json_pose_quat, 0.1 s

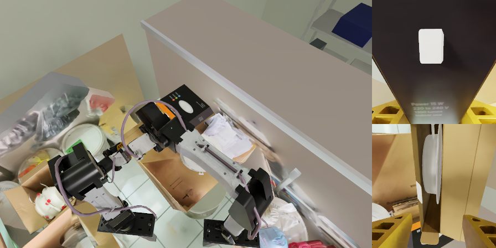R 271 129 234, 40 40 -83, 53 64 56, 46. L 287 264 51, 82 -50 -26, -55 -60 -58, 36. Camera -84 -12 890, 53 2 -84, 9 -100 3
{"right": {"position": [0.271, 0.129, 0.234], "rotation": [0.122, 0.331, 0.897, 0.267], "gripper": 0.046}, "left": {"position": [0.287, 0.264, 0.051], "rotation": [0.031, -0.656, 0.448, -0.607], "gripper": 0.036}}

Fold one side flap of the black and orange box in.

{"right": {"position": [0.292, 0.108, 0.224], "rotation": [0.109, 0.325, 0.897, 0.280], "gripper": 0.022}, "left": {"rotation": [0.030, -0.656, 0.448, -0.607], "gripper": 0.025}}
